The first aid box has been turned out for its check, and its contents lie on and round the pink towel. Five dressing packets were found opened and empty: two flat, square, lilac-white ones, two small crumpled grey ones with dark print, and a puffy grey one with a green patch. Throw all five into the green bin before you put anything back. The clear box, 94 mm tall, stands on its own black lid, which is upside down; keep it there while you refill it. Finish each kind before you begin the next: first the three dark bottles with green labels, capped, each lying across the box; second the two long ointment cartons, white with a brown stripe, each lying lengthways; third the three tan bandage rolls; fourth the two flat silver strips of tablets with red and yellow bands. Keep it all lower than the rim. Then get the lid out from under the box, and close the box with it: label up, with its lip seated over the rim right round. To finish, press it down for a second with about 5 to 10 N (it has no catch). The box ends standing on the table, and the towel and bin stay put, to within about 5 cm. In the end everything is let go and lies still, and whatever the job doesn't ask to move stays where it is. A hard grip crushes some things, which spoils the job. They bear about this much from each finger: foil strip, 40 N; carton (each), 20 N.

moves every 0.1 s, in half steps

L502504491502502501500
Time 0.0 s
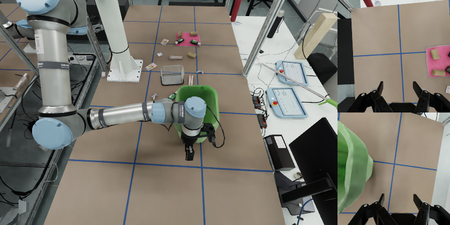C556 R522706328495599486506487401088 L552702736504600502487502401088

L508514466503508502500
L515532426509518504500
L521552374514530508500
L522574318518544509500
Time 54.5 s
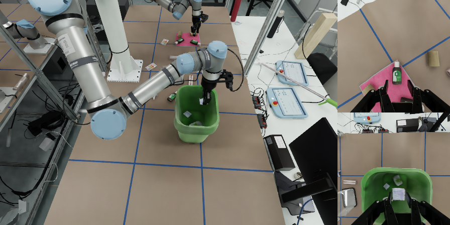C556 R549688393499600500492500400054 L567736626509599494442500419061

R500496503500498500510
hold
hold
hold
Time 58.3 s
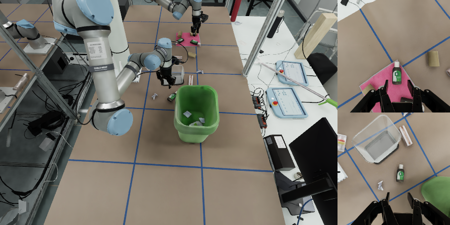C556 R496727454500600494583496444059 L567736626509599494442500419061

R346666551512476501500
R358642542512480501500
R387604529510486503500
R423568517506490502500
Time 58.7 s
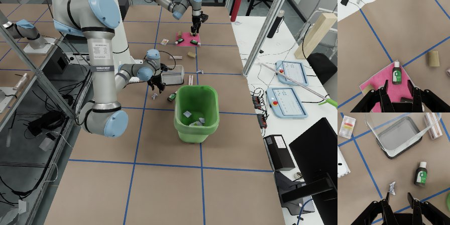C556 R479744459500600499587499451059 L567736626509599494442500419061

R454538508504494501500
R475520504
R489510502
R494506501
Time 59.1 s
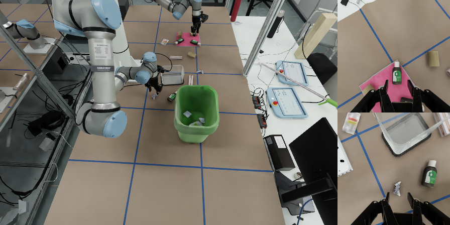C556 R475748460500600500588500453059 L567736626509599494442500419061

hold
hold
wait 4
R501510498
R500522500
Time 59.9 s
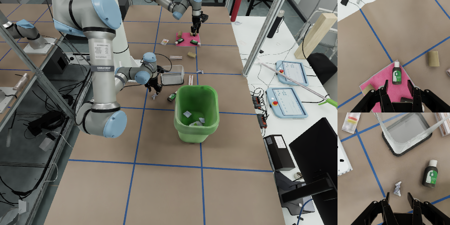C556 R474748460500600500588500453059 L567736626509599494442500419061

R500534500
R499536502500502500500
R500540503
R500542503
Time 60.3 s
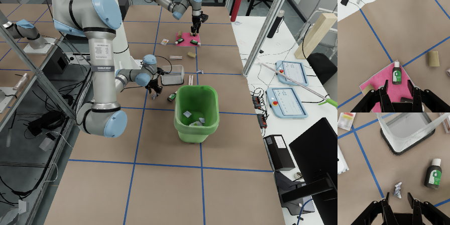C556 R474753460500600500588500453059 L567736626509599494442500419061

R500538503
R500534503
R500530503
R500524503
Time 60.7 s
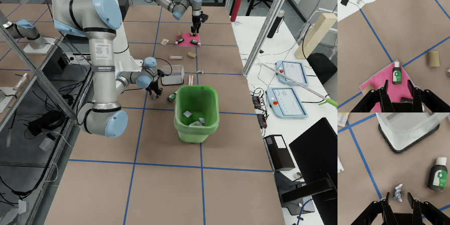C556 R474757460500600500588500452059 L567736626509599494442500419061

R499520502
R499514502
R499510502
R500506503500500500460
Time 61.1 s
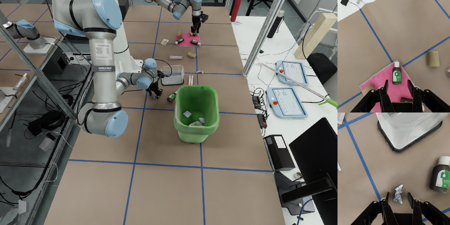C556 R474759460500600500588500452059 L567736626509599494442500419061

R500504503500500500460
R500502503500500500460
hold
R499500502500498500462
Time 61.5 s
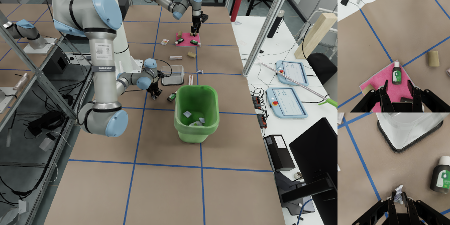C556 R474759460500600500588500452029 L567736626509599494442500419061

R499500502500496500478
R500500500500496500482
R500500500500496500482
R500488500500496500482
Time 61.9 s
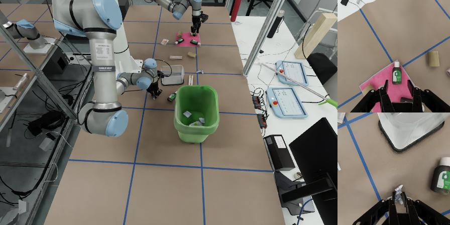C556 R474759460500600500589500454027 L567736626509599494442500419061

R500476500
R500464500
R501454498
R502452497
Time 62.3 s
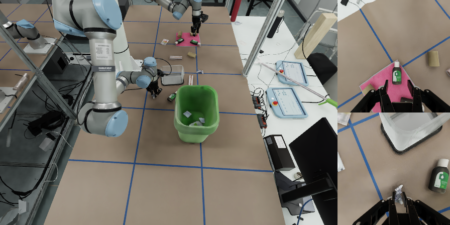C556 R474756460500600500589500455027 L567736626509599494442500419061

R502452497
R501462498
R501474498
R501484498
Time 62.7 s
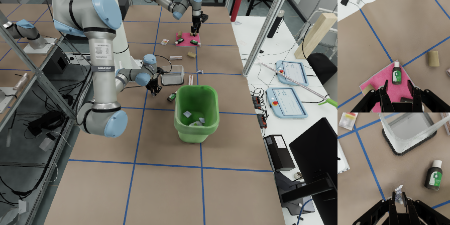C556 R474752460500600500589500455027 L567736626509599494442500419061

R501492498
R500494497
hold
hold
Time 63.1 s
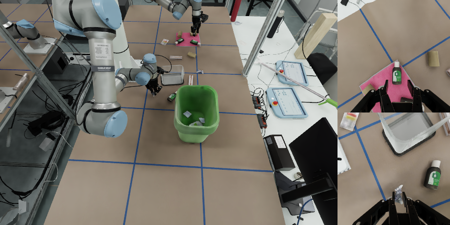C556 R474751460500600500589500455027 L567736626509599494442500419061

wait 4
R510492497500506500490
R535466483497520500490
R567426463494540498490
R601376438491564498490
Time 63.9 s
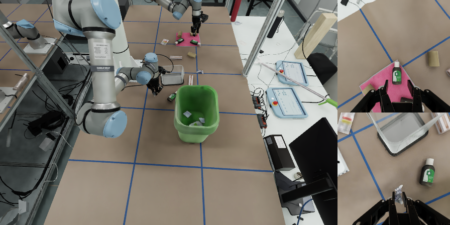C556 R478747458500600499585499448027 L567736626509599494442500419061

R622328411490588497490
R630284387488606496490
R600322408491588498490
R587302395492596497490
